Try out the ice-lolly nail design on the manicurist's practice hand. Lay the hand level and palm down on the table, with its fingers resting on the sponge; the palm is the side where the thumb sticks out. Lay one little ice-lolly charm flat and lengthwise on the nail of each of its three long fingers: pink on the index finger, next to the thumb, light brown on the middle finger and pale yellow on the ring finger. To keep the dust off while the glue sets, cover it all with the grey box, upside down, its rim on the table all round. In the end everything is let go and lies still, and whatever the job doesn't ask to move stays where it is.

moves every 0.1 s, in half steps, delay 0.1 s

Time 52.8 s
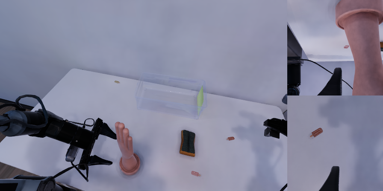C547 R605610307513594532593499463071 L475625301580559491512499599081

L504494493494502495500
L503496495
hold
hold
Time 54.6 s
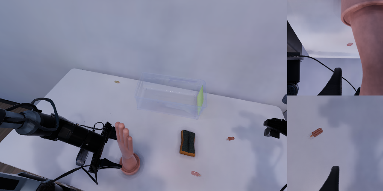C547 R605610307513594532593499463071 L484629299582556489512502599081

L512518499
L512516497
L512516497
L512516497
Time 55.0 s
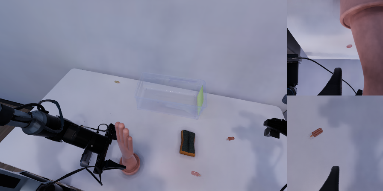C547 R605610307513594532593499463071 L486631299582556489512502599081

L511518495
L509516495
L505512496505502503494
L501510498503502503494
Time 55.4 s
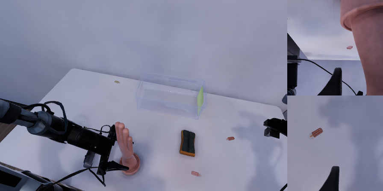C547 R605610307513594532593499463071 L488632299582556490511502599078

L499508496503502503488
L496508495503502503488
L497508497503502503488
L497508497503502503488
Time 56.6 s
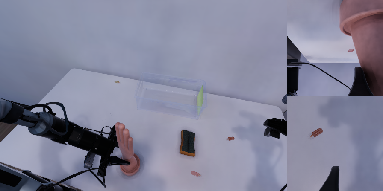C547 R605609307513594532593499463071 L488633298581557489512501599041

L500500500502500499494
L500500500502500499504
hold
hold
L500492500
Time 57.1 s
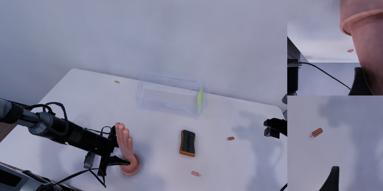C547 R605609307513594532593499463071 L488633298581557490512501599041

L500486500
L501474510500498500500
L501464518498496499500
L503460547499490498500
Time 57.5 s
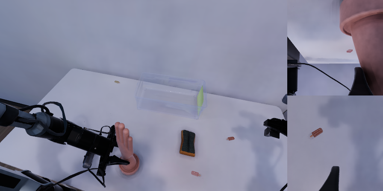C547 R605609307513594532593499463071 L487632299580559490511501599041

L505462574501484498500
L504470563501486498500
L500480571501484498500
L496486578499482498500
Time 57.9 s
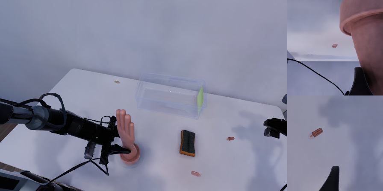C547 R605609307513594532593499463071 L488628308581559497504500600041

L496490593499480498500
L492492598499478498500
L487494598499478498500
L485494596499478498500
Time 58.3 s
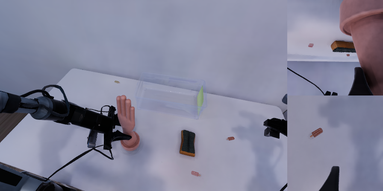C547 R605609307513594532593499463071 L487628322581559506493500600041

L484496594499478496500
L482496589501478496500
L483498578501480496500
L487494562501484496500
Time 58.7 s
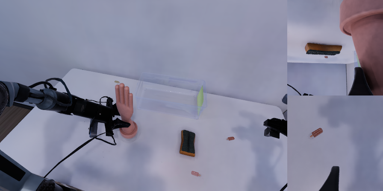C547 R605609307513594532593499463071 L484629335579559514482500598041

L490500551501488496500
L492504544501490496500
L493504540501490496500
L494502535503492495500
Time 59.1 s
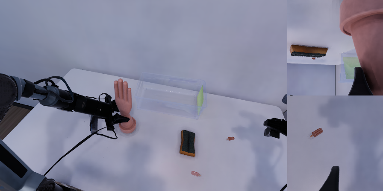C547 R605609307513594532593499463071 L482631340579559518477501597041

L495498531503494497500
L497500524503496497500
L499502519
L499506517
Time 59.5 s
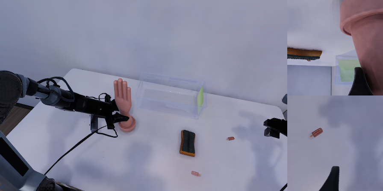C547 R605609307513594532593499463071 L482633342578559519476501597041

L498502515
L498502513
L497502511
L497502511
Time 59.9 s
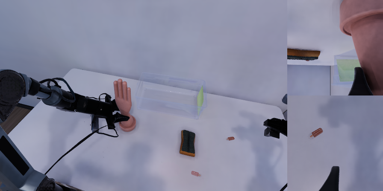C547 R605609307513594532593499463071 L482633343579558520475500597041

L497502509
L497502509
L497502509
L497502509
L498502509
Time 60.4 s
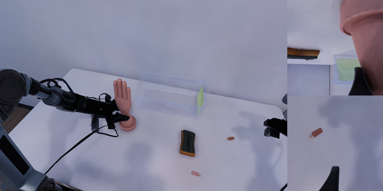C547 R605609307513594532593499463071 L482633343579557520475501597041

L498502507
L497502505
L497502503
L497502503
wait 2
L498502501500498500537
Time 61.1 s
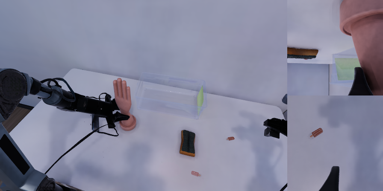C547 R605609307513594532593499463071 L482633344580557520475500597041

L498502501500498500537
L501498498498498499524
L505496494497500497505
L505496494
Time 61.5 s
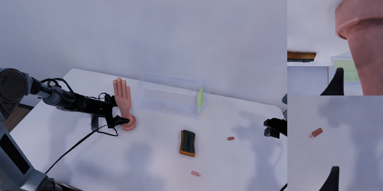C547 R605609307513594532593499463071 L481634345579558522475499597077

L505496494
L505496494
L505496494
L503496497
L503496497
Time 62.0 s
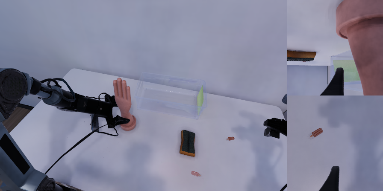C547 R605609307513594532593499463071 L481634344579558521474500597077

hold
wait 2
R495498504499494498500 L493494498
R488496508499490496500 L484490496
R478492517498478492500 L470478490
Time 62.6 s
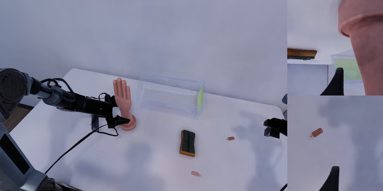C547 R604609307513594533593499464071 L481633344579557521474501597077

R469490524496470487500 L457468488
R462488526493462483500 L443458483
R458488527490456480500 L436454479
R455490526489454478500 L427462480503506510500
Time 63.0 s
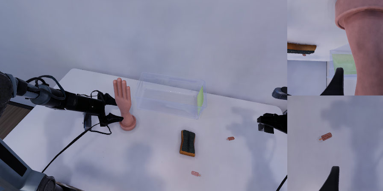C547 R598605312514592536598492482071 L473627343580556522473500596077

R455492526489454476500 L422470481505508515500
R453492524489456476500 L416486491510510526500
R453490524491456476500 L411496503517512535500
R452490522491456476500 L409502510518512540500
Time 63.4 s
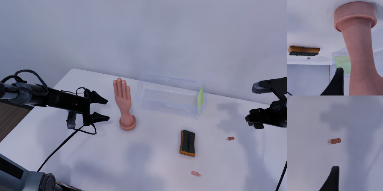C547 R590602318515591538598481507071 L460623341574564521478494597077

R452490522491456476500 L406504513517512543500
R467496514492470481500 L429504513514508533500
R466496512493470483500 L425504514512506534500
R462494513494468481500 L417502514513504536500
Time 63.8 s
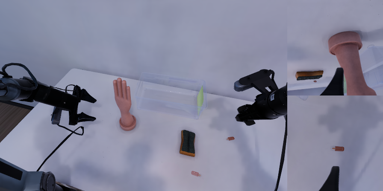C547 R584599321516590540593472525071 L449624341565573521485486598077

R466496512492472481500 L422500517514504533500
R464494511494472481500 L417498516515504535500
R462494511494470479500 L411496516513504538500
R465494510494472481500 L415494517513504536500
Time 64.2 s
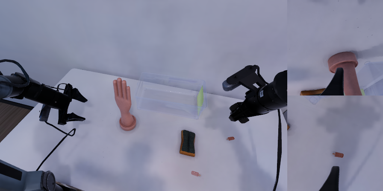C547 R576596324517589543583464542071 L436624342552583522491479597077

R464492511496472480505 L410492514513502538500
R459492510496470480505 L406490513512502540500
R461492509496472480500 L410488514511502536500
R459490508498472480500 L406484513511502538500
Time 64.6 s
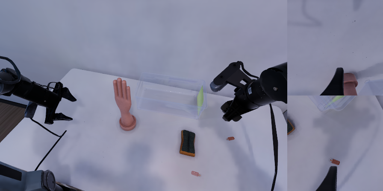C547 R569593326517587547572457554076 L424624342538590523498476597077

R457490509498472478500 L403480510511502538500
R459490508498472480500 L407478509511502538500
R456490507498472478500 L404474507509502539500
R454488505500472477500 L401472504508502541500
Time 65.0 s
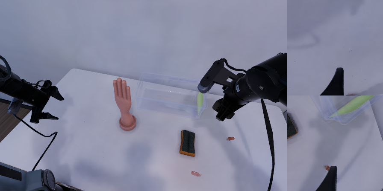C547 R561590328517585551558450564076 L411622341523594525502474596077

R456488505500474479500 L403470504508502539500
R456488505500474479500 L402466502508502539500
R453486503500472477500 L402462500508500541500
R452488502501472477500 L404460499508500539500
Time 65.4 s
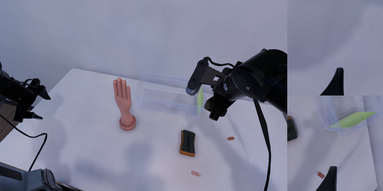C547 R554587329516582555545445570076 L400619340509596525507474596077

R448484501503470476500 L403456497506500542500
R441480499503470476500 L402454493506500540500
R452484500502476479500 L420458497506500534500
R447482497503474476500 L435462500507502529500
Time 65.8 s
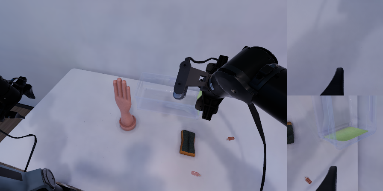C547 R544582329514579560526439575076 L387615337492597525511476596077

R439478493507470473500 L447466503505502526500
R452484493504476478500 L458470506506502521500
R450482492506474477500 L467476510507502517500
R443478490508472477500 L476480511508502512500
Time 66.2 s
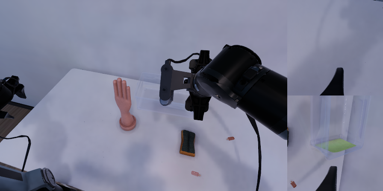C547 R534578328511575565508434575076 L381612335484596524513478597077

R453482491506478479500 L481480514507502510500
R446480487508476479500 L481480514507502510500
R440476482510474476500 L483482513507502510500
R447480484508478479500 L486486510507502508500
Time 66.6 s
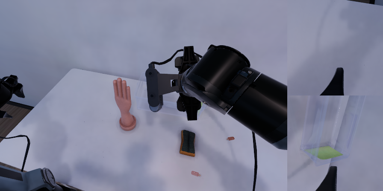C547 R524572326507570571488430570076 L380611336482595526513476596077

R442484486509476474500 L492490507504502505500
R435488486510474472500 L495494504
R430508498510472464500
R432526510508474458500
